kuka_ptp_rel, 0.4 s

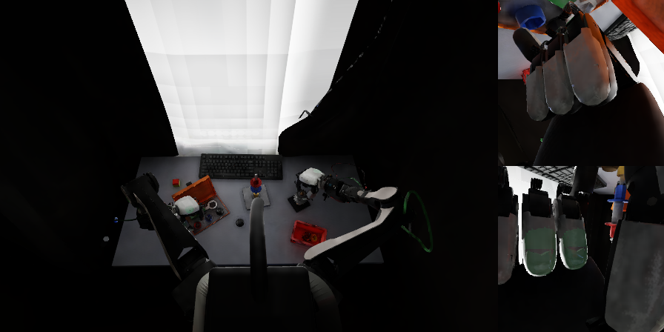R joints -59 -40 63 -20 39 -25, 395 -224 96, -31 59 -74, -88 -47 -1, 29, tips 37 97 76, 40 45 84, 18 74 8, 34 71 -5, 48 69 -18. L joints 100 -49 60 8 -80 40, 256 271 42, -43 -52 -74, 77 -64 0, 43, tips 28 -103 90, 32 -38 97, 16 -73 20, 28 -76 2, 48 -71 -4. Camera -169 15 1170, 55 1 -83, 2 -100 0

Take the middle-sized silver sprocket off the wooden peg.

R: GRIP(17.4)
L: PTP_REL {A1 0.16, A2 -0.19, A3 -0.34, A4 -0.70, A5 0.07, A6 0.78}
L: GRIP(49.1)
